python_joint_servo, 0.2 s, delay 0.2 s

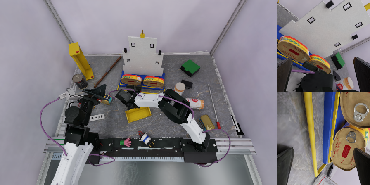R joints 61 131 90 -22 48 -36, 352 35 43, 79 -11 -60, 60 -4 80, 83. L joints -9 15 18 1 -1 -52, 245 243 269, 99 -14 7, -14 -60 79, 84. Camera -108 16 857, 49 3 -87, 1 -100 -3
right.servo_j([1.062, 2.288, 1.569, -0.392, 0.835, -0.627])
right.gripper.move(0.083)
left.servo_j([-0.163, 0.255, 0.314, 0.019, -0.016, -0.900])
left.gripper.move(0.084)

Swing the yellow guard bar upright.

right.servo_j([1.057, 2.295, 1.587, -0.357, 0.847, -0.644])
right.gripper.move(0.084)
